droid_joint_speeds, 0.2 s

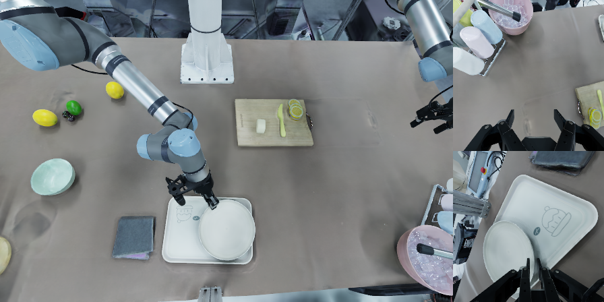R joints 39 -26 38 -41 101 125, 716 1 34, 39 23 -89, -75 -49 -45, 19. L joints -86 -91 -93 -100 -143 0, 526 736 218, 7 -14 -99, -23 -97 12, 87. Camera 857 2 808, -41 8 -91, 6 100 6

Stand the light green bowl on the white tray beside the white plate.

[0.03, -0.12, 0.37, -0.25, 0.03, -0.02, 0.79, 0.00, 0.00, 0.00, 0.00, 0.00, 0.00, 0.00]
